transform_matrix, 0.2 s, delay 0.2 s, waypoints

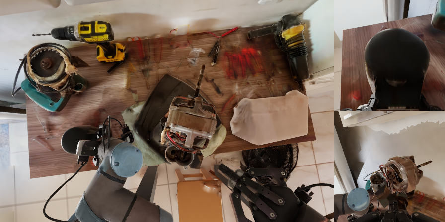R 308 63 415, 59 71 -38, 72 -68 -16, 0. L 347 438 78, 10 57 -82, 98 -18 0, 67. Camera 389 170 745, 10 -1 -99, -3 -100 0
right matrix: 0.370 0.716 0.592 0.308 0.174 -0.680 0.713 0.063 0.912 -0.161 -0.376 0.415; gripper: 0.000
left matrix: 0.150 0.983 0.102 0.347 0.804 -0.181 0.567 0.438 0.576 -0.003 -0.818 0.078; gripper: 0.067

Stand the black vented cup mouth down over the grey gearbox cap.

right matrix: 0.373 0.714 0.592 0.308 0.174 -0.681 0.712 0.062 0.911 -0.162 -0.378 0.415; gripper: 0.001
left matrix: 0.145 0.984 0.100 0.347 0.808 -0.176 0.562 0.438 0.571 -0.001 -0.821 0.067; gripper: 0.028
